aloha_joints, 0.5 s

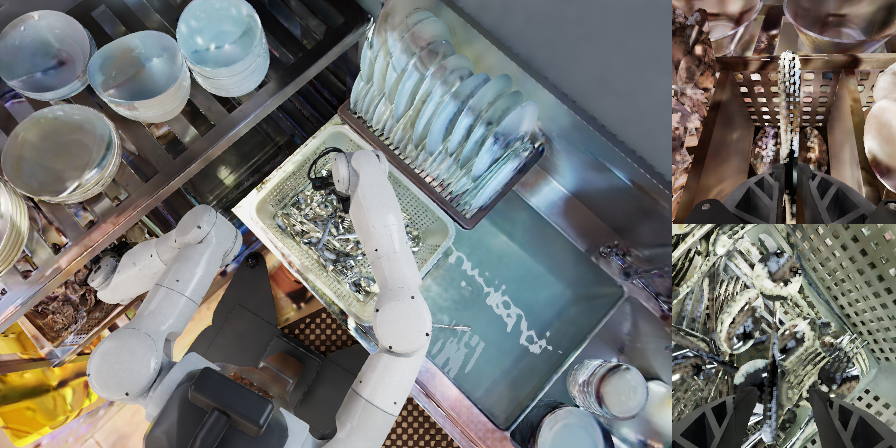R joints 4 -86 -12 -48 19 6 73, 536 47 264, 4 20 -98, 82 55 14, 36. L joints 13 -87 136 -118 93 0 -47, 110 585 103, 12 66 -74, 97 -23 -4, 7. Camera 233 -88 1367, 19 9 -98, 45 -89 0
[0.231, -1.523, 2.379, -2.062, 1.629, -0.003, -0.815, 0.08, 0.066, -1.509, -0.212, -0.830, 0.329, 0.112, 1.274, 0.44]

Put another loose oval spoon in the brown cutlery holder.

[0.231, -1.522, 2.379, -2.062, 1.629, -0.003, -0.815, 0.26, 0.039, -1.549, -0.240, -0.907, 0.302, 0.249, 1.212, 0.15]
